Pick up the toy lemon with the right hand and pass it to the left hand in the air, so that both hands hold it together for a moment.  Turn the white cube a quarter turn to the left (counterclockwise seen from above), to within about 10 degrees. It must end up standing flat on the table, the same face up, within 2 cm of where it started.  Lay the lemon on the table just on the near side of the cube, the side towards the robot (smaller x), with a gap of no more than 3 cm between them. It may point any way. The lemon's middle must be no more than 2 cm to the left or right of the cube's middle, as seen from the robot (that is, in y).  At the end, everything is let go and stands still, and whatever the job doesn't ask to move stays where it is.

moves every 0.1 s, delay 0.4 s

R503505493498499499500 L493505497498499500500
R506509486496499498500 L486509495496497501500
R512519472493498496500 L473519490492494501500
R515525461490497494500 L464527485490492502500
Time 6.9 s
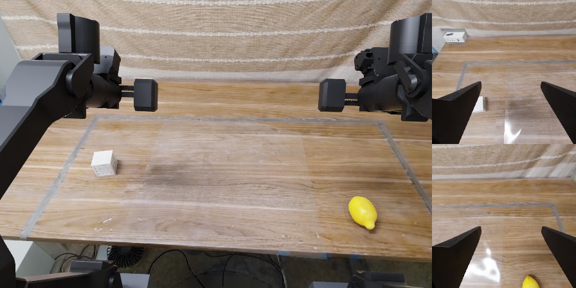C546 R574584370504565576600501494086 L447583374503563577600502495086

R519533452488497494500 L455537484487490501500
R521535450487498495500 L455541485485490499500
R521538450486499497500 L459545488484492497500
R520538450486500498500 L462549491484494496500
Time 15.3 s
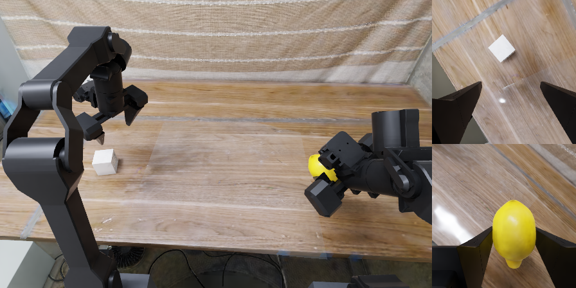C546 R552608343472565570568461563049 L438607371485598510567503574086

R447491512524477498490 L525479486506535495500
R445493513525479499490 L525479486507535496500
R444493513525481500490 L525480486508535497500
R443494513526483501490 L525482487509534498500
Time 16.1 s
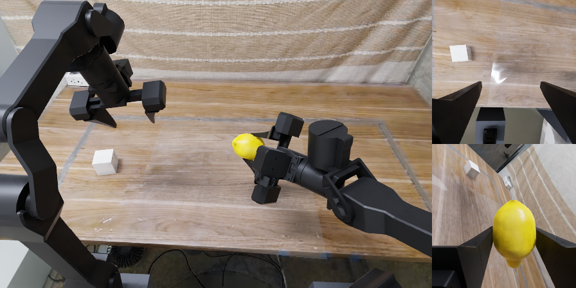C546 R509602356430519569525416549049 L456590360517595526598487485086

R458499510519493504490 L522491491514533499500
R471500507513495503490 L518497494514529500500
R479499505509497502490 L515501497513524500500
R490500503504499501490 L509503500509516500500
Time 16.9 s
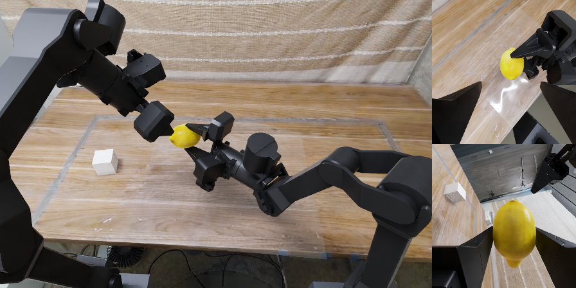C546 R480602363417488555523404514049 L471586356543585532558502419086

hold
hold
hold
hold
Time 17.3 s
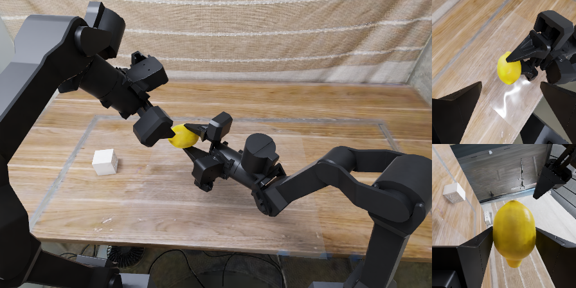C546 R480603363417488555523404514049 L471586356544584533556503417086

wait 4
L504507503
L508513506
L514523511
L517529515
L517529514
L514525512
L509516508
L506511505
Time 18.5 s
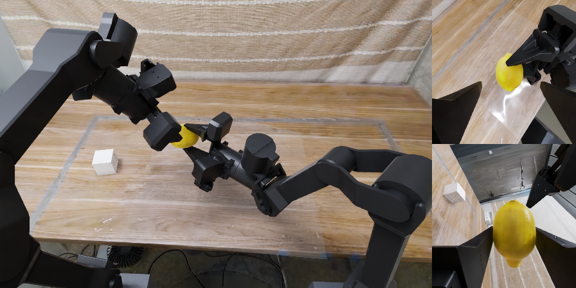C546 R480603363417488555523404514049 L477596360544584533556503417086

L503506503500500501460
L501503501500500501460
L500500501500500500466
L499500501500500500485
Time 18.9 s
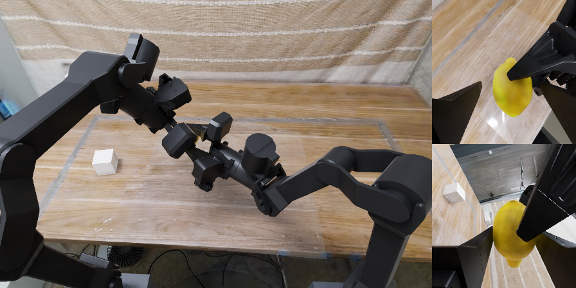C546 R480603363417488555523404514049 L480602363543584533556503417079

L500499500500501500488
L500499500500500500488
L500499500500500500488
hold
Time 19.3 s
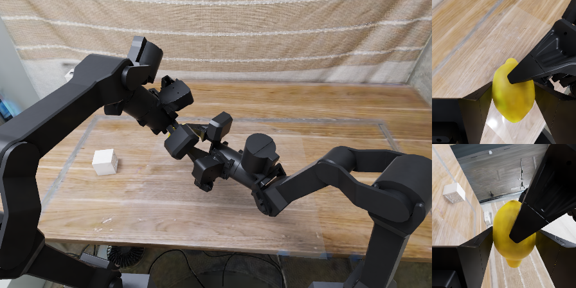C546 R480603363417488555523404514049 L481602363543584533556503417050

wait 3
R500500500500500500523
R500500500500500500523
R500501500500500500517
hold
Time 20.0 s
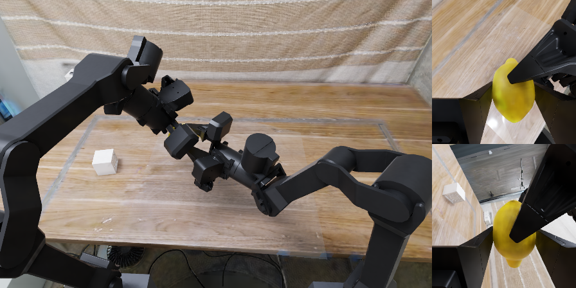C546 R480602363417488555523404514049 L481602363543584532556503417050

hold
hold
hold
R507501496500500500514
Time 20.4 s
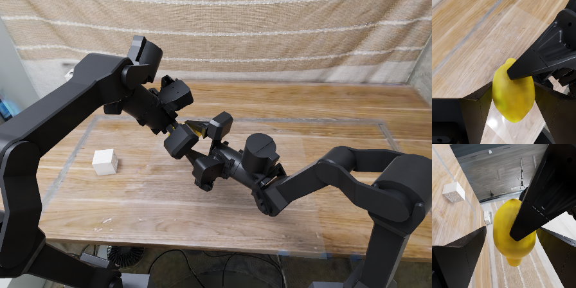C546 R481603363417488555523404513072 L481602363543584532556503417050

R514502491500500500514
R527505484500500500506 L494499497
R536506479 L489498495
R536506480 L477502489500495500490
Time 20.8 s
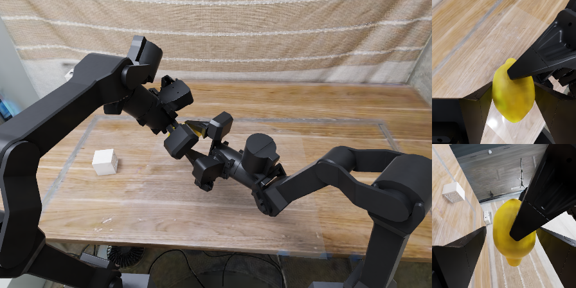C546 R482603362417488555523404514084 L481602363543584532556503417050

R532504483 L468506485500490499490
R523502488 L458512481500484499490
R515502492 L452516479500480498490
R507501497 L449520479501477498490
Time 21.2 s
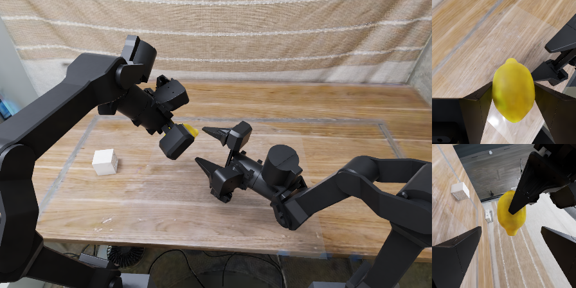C546 R494605356418488555523404514086 L476602361543584533557504418050

R502500499 L450521480501476498490
L451523481500475498490
L452523482501474498490
L452524483501474498490
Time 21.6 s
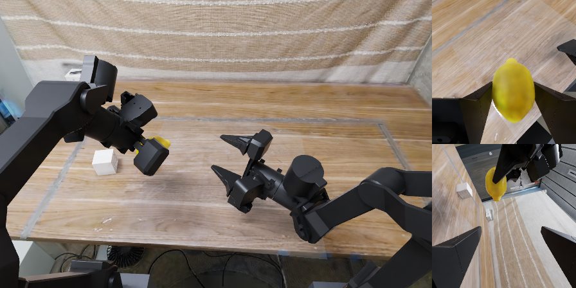C546 R501605352418488555524404514086 L457607353534583544577503436050

L453526483501474498490
L454528485501475499490
L455530487501475499490
L462530492501481499490
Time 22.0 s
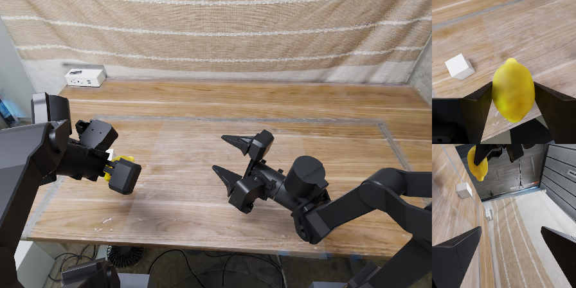C546 R501605352418487555524404513086 L438616346519581555594501467050

L469529497501486499490
L482523501501493499490
L491517504501497500490
L498509503
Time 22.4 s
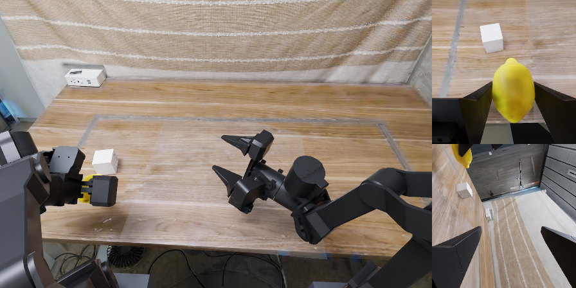C546 R500605352418487555524404514086 L419629340500580560600499501050

L500504501
hold
hold
hold
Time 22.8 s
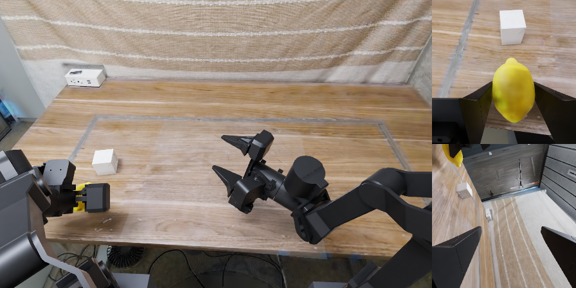C546 R500605352418487555524404514086 L416635342497580561600499505050

hold
L499504508499500500490
L498506517498500499490
L496510526497500499490
L496515531496500500490
L497518526497500500490
L498518519
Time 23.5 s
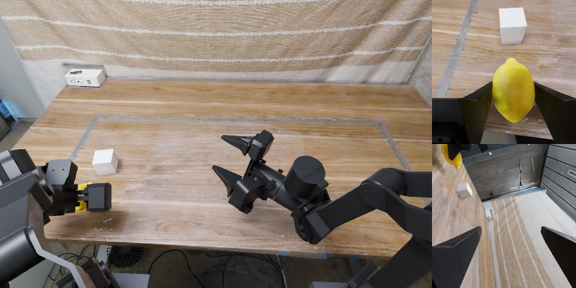C546 R500605352418487555524404514086 L416637346498581559600499505050

L498515510
L500513504
L500507501
L500500500
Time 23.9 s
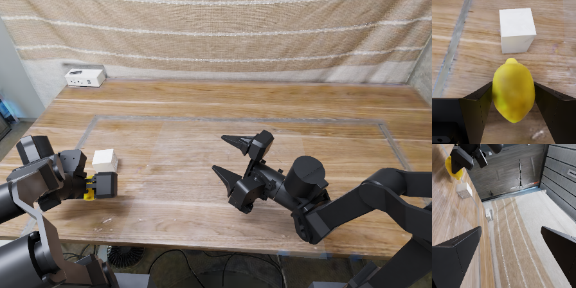C546 R500605352418487555524404514086 L415643355498583556600499505050

L500500500
hold
hold
hold
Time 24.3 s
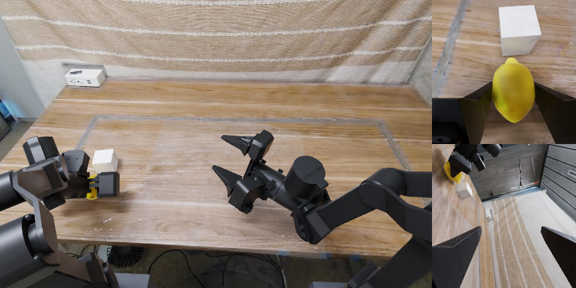C546 R500605352418487555524404514086 L414644357498581558600500505050

hold
L500500500500500500523
L500501499500500500523
L500500500500500501517
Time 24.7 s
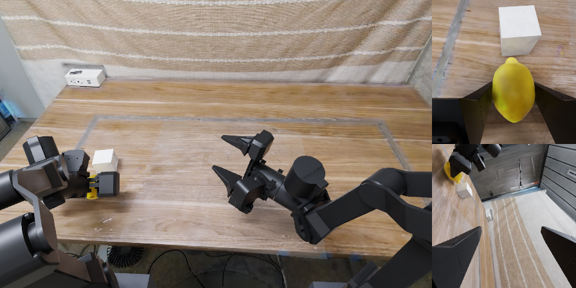C546 R500605352418487555524404514086 L415644356498582557600499505050

hold
hold
hold
hold
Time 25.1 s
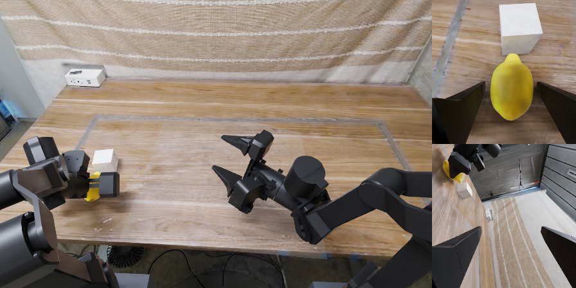C546 R500605352418487555524404514086 L414645356498583556600499506072

hold
L500494497500500500515
L500488494500500500515
L500476488500500500506
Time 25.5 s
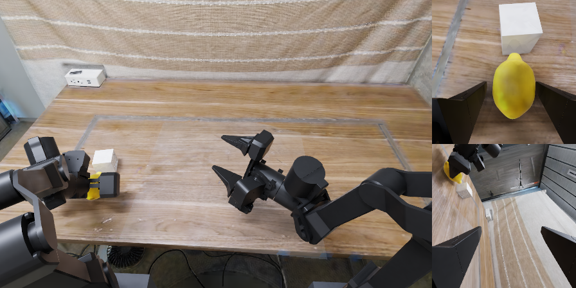C546 R500605352418487555524404514086 L415645356497583556600500505071

L502467484
L501464482
L501466482
L501475487
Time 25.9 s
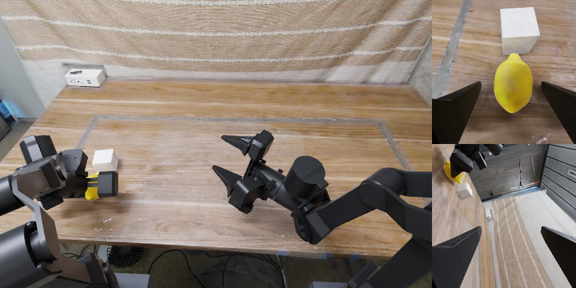C546 R500605352418487555524404514086 L415638353497583556600499506086

L501482492
L501492496
L500496499
hold
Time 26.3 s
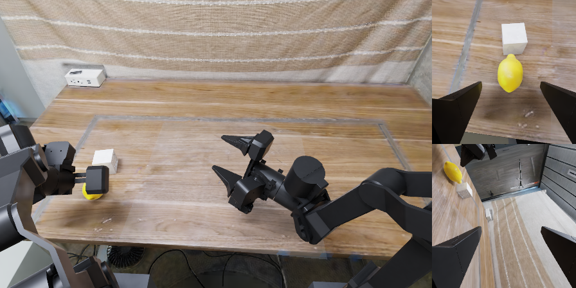C546 R500605352418487555524404514086 L415627347497583556600499506086

hold
hold
hold
hold
